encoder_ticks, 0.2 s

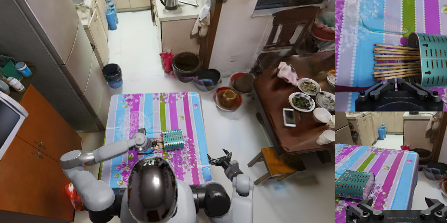R joints -120 74 71 135 20 -32 -38, 306 -342 218, 80 21 -56, 26 -97 0, 102. L joints 17 -47 50 -108 -131 13 -62, 422 35 79, 27 -26 -93, 4 -96 28, 5. Camera -102 -41 1403, 52 -2 -86, -6 -100 -1
687,2885,2858,3582,2277,1687,1620,102,2244,1516,2622,815,555,2197,1344,5

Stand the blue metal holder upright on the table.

687,2885,2858,3582,2277,1687,1620,102,2283,1583,2595,831,569,2223,1521,11
